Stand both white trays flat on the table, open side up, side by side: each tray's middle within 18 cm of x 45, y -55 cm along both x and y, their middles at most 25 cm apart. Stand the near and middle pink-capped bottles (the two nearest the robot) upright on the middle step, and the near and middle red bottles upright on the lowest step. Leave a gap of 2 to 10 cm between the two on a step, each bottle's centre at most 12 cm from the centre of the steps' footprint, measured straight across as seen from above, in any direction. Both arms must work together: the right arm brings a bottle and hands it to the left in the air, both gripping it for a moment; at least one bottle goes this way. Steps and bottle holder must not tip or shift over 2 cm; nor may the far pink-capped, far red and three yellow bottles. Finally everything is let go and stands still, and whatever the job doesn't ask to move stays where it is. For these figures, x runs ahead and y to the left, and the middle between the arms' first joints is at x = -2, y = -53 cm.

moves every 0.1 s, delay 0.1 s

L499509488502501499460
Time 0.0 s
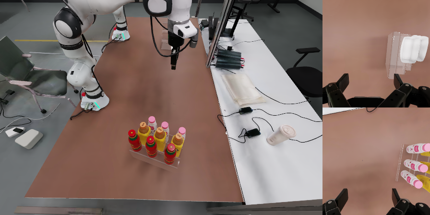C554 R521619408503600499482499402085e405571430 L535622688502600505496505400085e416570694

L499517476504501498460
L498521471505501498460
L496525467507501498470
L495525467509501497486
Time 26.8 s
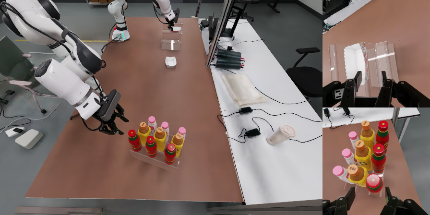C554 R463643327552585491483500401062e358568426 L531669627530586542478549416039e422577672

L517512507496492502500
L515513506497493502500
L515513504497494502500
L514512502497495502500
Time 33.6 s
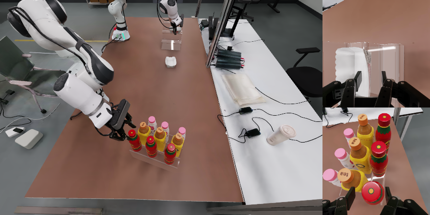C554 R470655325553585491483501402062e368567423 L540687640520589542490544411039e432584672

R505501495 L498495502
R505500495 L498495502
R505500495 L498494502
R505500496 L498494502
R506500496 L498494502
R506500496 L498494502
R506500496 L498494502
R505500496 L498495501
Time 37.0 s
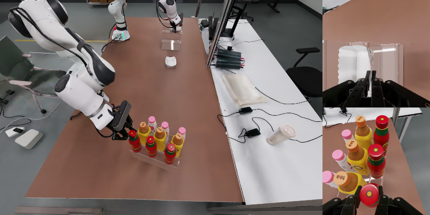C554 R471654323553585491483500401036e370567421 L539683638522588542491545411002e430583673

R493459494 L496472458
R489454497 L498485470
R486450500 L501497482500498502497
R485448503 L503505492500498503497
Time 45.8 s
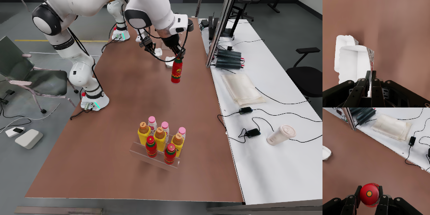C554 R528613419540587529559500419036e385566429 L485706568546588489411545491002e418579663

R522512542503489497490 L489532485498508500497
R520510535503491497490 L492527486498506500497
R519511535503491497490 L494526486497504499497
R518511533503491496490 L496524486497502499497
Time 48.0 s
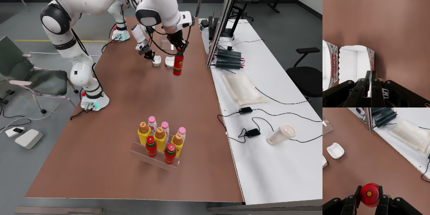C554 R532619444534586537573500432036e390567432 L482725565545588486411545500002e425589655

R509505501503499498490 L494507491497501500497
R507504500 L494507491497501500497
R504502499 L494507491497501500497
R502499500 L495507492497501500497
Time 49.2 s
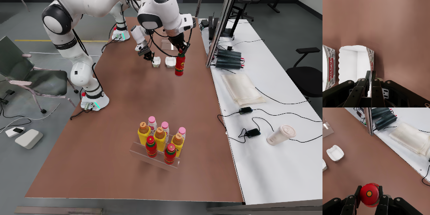C554 R534621445536585539574500433036e392567432 L481727563545588483411546500002e425590653

R500498500
R500498500
R498498515500497500490 L500500500500500500540
R495498530500494500490 L500500500500500500540
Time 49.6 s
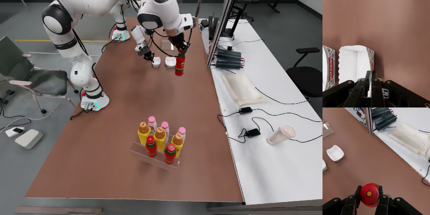C554 R534621445536585539574500433036e392567432 L480727563545588483411546500002e426590653

R494498533500493500490 L500500500500500500540
R492500540500492501490 L500500500500500500540
R490501542500492501490 L500500500500500500540
R488503545500491501490 L500500500500500500540
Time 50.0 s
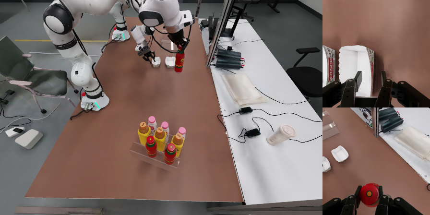C554 R533620455533585542578500438036e392567433 L481727563545588483411546500045e426590653

R487505547500490501490 L500500500500500501530
R485508547500490501490 L500500500500500501518
R485511546500490501490 L500500500500500501506
R484514545500490501490 L493489503
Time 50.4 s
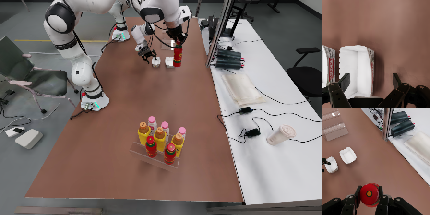C554 R531620467530584545583500445036e392567434 L481727563545588483411546500081e426590653

R484516545500491501490 L487478505
R485517544500491501490 L482467508
R486519544499491500490 L483454512499500501500
R487521543499491500490 L484445518499500503500
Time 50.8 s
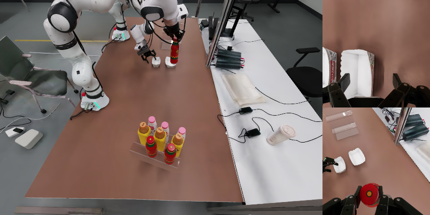C554 R526624483524584548589501455036e392567436 L479723561545587481411545499081e425589655

R488522543499492500490 L485441523498501504500
R491518529500494500490 L488454524499501503500
R491519529500494500490 L500463522496502505500
R490520530500494500490 L508470518494503508500
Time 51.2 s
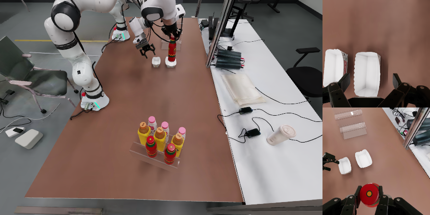C554 R523628496520585550593500463036e392568438 L477709561542587476410543497081e421581662

R488523535500493500490 L516472514491504511500
R486526540500492500490 L524471512489504511500
R485528542499492500490 L526471510488504511500
R485529541499492500490 L524471508488504511500
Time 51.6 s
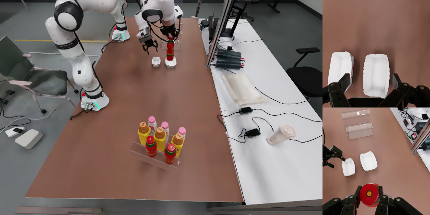C554 R519633506516584551595500470036e394568440 L484700562533588465406533495081e422579670

R485530540500492500490 L521473504488504511500
R485530539500492500490 L520476501487505511500
R485531537500492500490 L521479497486505512500
R485530535499492500490 L524478491485505513500
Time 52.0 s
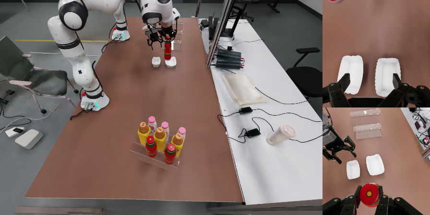C554 R515641519512584552598500478036e396569443 L494690564524585454403524494081e429580681

R485530534500493500490 L527475485484506514500
R487528531500493500490 L525476482485506514500
R491520520500496500490 L521475473486506514500
R495513510 L516475467487506513500
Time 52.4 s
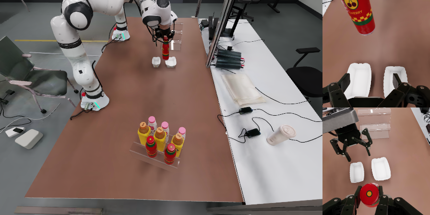C554 R511649529508584553599500485036e398570446 L504682563515580441401514494081e439586692

R497506502 L510476463488507512500
R498502499 L504480466491507510500
R498502499 L498484468493506508500
R497502499 L494489471496505506500
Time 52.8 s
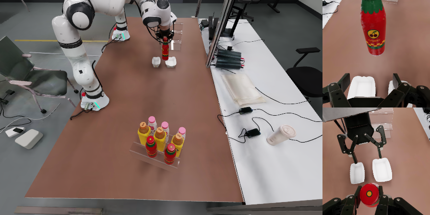C554 R510651531508585553599500486036e399570447 L511674556508573432400505495081e448595696

R497502499 L490492472498505505500
R497502499 L488493475499505504500
R497502499 L488495479499505503500
R497502499 L489497482500504503500
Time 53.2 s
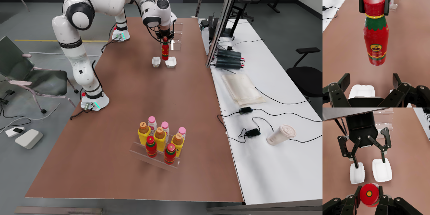C554 R511651531508585553599500486036e399570447 L512671550505571430400503496081e450599693

R497502499 L490499485500504503500
R497502499 L491500486500504504500
R498501498 L491501486500504504500
R499500498 L491502487500503503500
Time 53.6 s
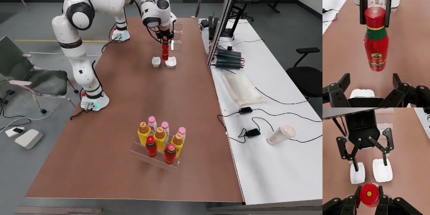C554 R510651531507585553599500486036e399570447 L512669547505571429400503496081e451599692

R499499498 L490503489500503503500
R499498498 L489504491501503503500
R499498498 L489505493501503503500
R499498499 L489505494501503503500
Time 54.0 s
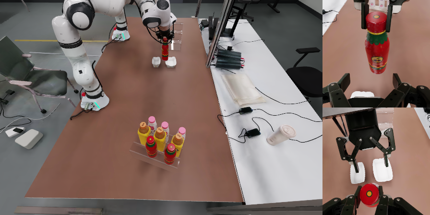C554 R510652531507585553599500486036e399570447 L513668545504570429400502496081e451600691

R499498499 L489505494501503503500
R499498499 L489505494501503503500
R499498499 L489505494501503503500
R499498499 L489505494501503503500
R499498499 L489505494501503503500
R499498499 L490504495501503502500
R499499499 L494503497
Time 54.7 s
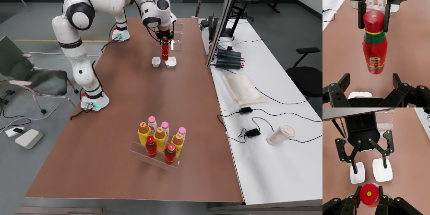C554 R510651531507585553599500486036e399570447 L511669544502571429400500497081e451600690

L497501499
hold
L500500502
L500500502
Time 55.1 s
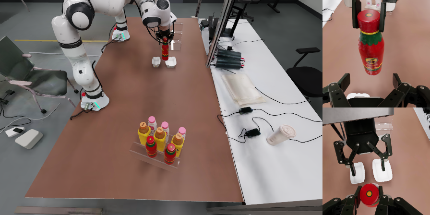C554 R510651531508584553599500486036e399570447 L510669543501571429400500498081e451600689

L500500502
L500500502
hold
hold
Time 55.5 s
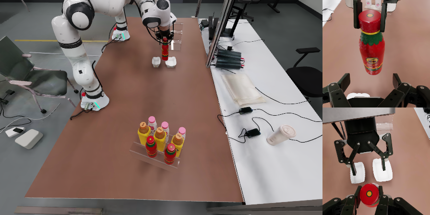C554 R510651531507585553599500486036e399570447 L510669543500571429400500499081e451600689

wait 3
L500500492
L500500483
L500500473
L500500467
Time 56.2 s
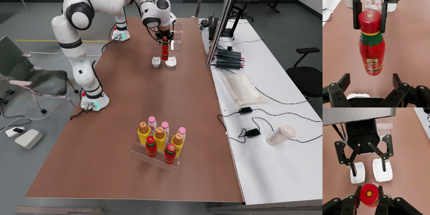C554 R510651531507585553599500486036e399570446 L510669542500571430400500499081e451600687

L500500473
L501500474
L503502477499498502500
L504503479499498503500
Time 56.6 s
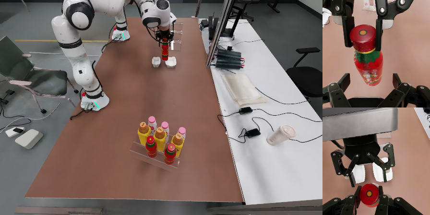C554 R510651531507585553599500486036e399570446 L509668534501572430400503501081e450601680

L504504483499498503500
L503505484499498503500
L503505485499497503500
L503505485499497503500
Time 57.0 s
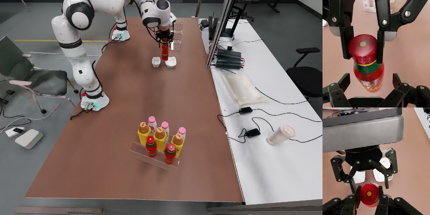C554 R510651531507585553599500486036e399570446 L509668530501572430400503502081e450603677

L503505485499497503500
L502504485499497503500
L502505486499497503500
L502505489499498503500
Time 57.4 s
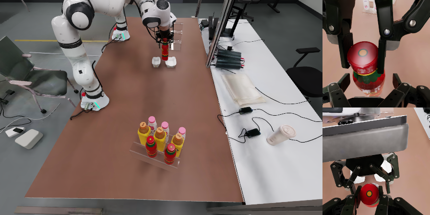C554 R510651531507584553599500486036e399570446 L509668527501571430400502501081e450605674

L503506492500498503500
L503506494500498503500
L503506496500497502500
L503505496499497502500
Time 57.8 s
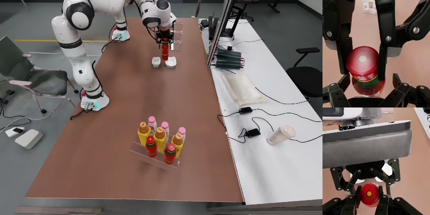C554 R510651531507584553599500486036e399570446 L510668525500571430400502502081e451606673

L502506496499497502500
L502505496499497502500
L502505496499497502500
L502505496499497502500
L502505496499497502500
L502505496499497502500
L502505496
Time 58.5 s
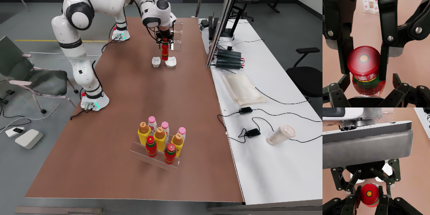C554 R510651531507584553599500486036e399570446 L510668525500571430400501501081e451606673

L502503496
L502502497
L502501499
L502500500
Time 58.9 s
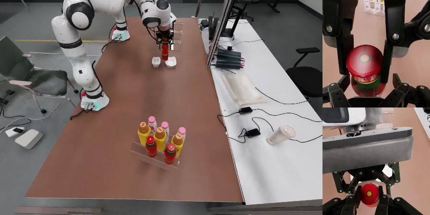C554 R510651531507584553599500486036e399570446 L510669524500570429400499499081e451607672

L502499501
L502499501
L501499501
hold
hold
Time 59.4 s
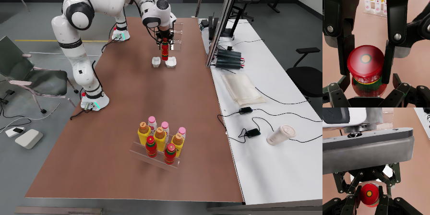C554 R510651531507584553599500486036e399570446 L510669524500570429400499499081e451607672

hold
L501499501501501499460
L500499501501501499460
L500499501500500500460
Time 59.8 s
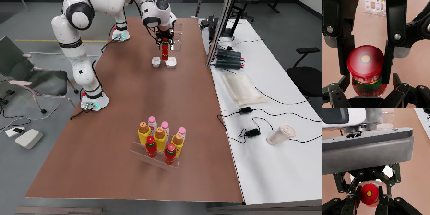C554 R510651531507584553599500486036e399570446 L510669524500571429400500499073e451607672

L499500501501500500474
L499500501501500500481
L499500501501500500481
L499500501501501500481
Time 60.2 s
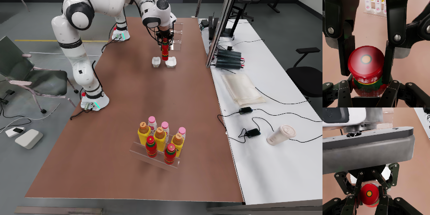C554 R510651531507584553599500487036e399570446 L510669524501571429400500499058e451607672

hold
hold
hold
hold
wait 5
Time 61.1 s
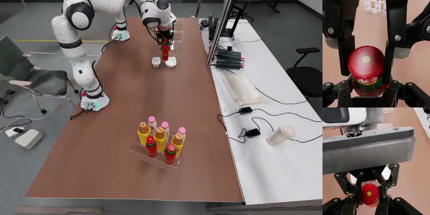C554 R510651531507584553599500486036e399570446 L510669524500571430400500499058e451607672

hold
R499500500500500501525
R499500500500500501525
R500500500500500501525
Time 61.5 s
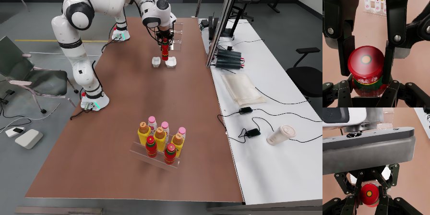C554 R510651531507584553599500486039e399570446 L510669524500571430400500499058e451607672

R500500500500500500520
R500502499499500500507 L502496499
R499504499 L502495499
R500504499 L502495499
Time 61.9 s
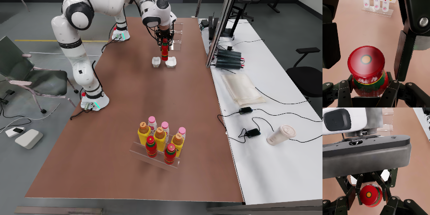C554 R510650531508584554599500487061e399570446 L510671525499572431400499500058e451608672

R500505499 L502495499
R500505498 L502495499
R500505498 L502495499
R500505498 L502495499
R500505498 L502495499
R500505498 L501496499
R500505498 L500497500
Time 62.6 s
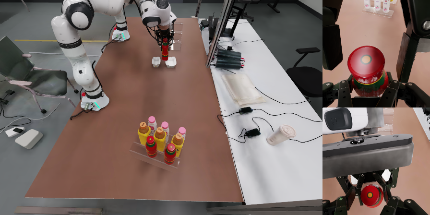C554 R510650531507584554599500487062e399570446 L510670525500571430400500500058e451608672

R500494488499501501500 L500498515499499500490
R500482478499503501500 L500498530
R501475473499504501500 L499499539
R505477466499508500500 L501501550501497500490
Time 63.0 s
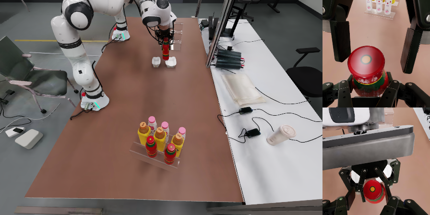C554 R510648529507584554599501486062e398570446 L512669527501570429400500498058e452607674

R508484462499512500500 L501501555502495500490
R510494459498515500500 L501501557502494500490
R507502465497513500500 L496501547503495500490
R508505465497514499500 L498500546503493501490
